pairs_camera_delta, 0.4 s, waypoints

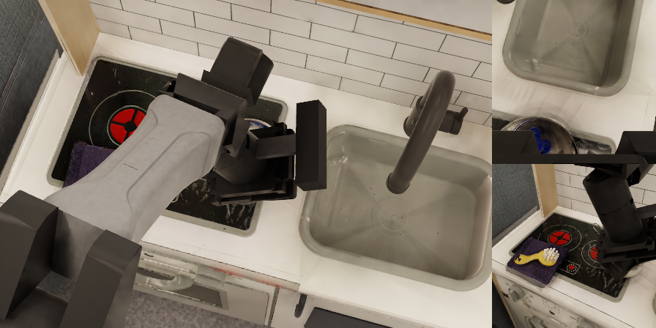R -3 31 867, 42 33 84, -4 94 -35, 28. Camera 916, 0 -36 -93

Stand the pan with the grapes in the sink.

position x=+1 y=-4 z=-12 rotation rx=+0.1 ry=+0.1 rz=+0.0 grip=-28
